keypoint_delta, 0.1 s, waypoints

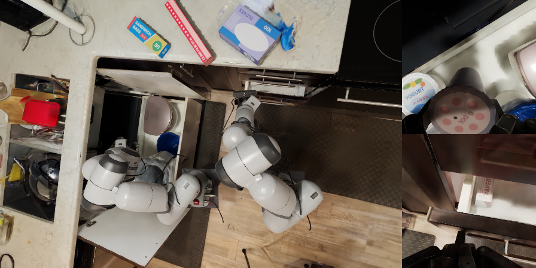R -37 1264 205, 1 86 51, 100 -2 1, 0. L -791 1271 -136, -19 98 -1, 62 12 78, 79. Camera 1775, -24 97 -1, 97 24 0

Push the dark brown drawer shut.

R499504532503492516512492513 L501443477469492486525508540
